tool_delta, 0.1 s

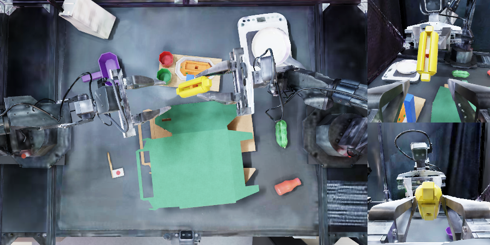R 36 582 108, -98 -16 -10, -10 3 99, 35. L -51 607 89, 96 20 22, 22 0 -97, 51. Camera 852, -1 100 4, 100 1 0

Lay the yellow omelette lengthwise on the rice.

R489500508506503500489 L500500500500500500501
